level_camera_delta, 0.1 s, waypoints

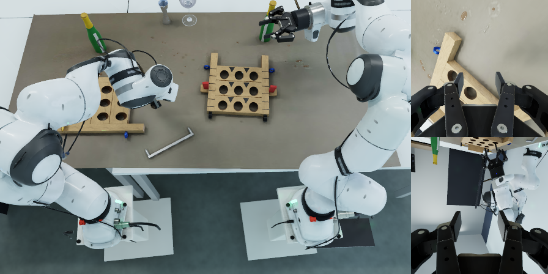R 201 897 807, -96 5 -27, 28 15 -95, 54. L -257 1079 640, -33 88 33, 48 46 -75, 54. Camera 1160, -1 92 39, 100 2 0

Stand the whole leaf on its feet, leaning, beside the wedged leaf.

R487482500480519511501 L404509479460529527501
